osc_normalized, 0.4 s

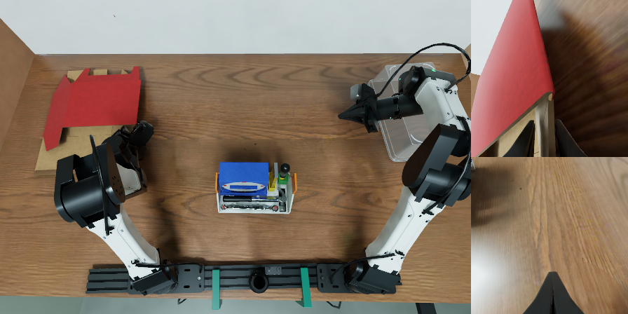R 435 -246 122, 15 80 -58, 98 -19 -1, 0. L 439 421 37, 88 32 -36, -13 -56 -82, 16. Camera 32 53 820, 37 2 -93, 0 -100 -2

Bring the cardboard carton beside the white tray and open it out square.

[0.000, 0.000, 0.000, 0.000, 0.000, 0.000, 1.00, 0.004, -0.001, -0.005, 0.000, 0.000, 0.000, 0.73]
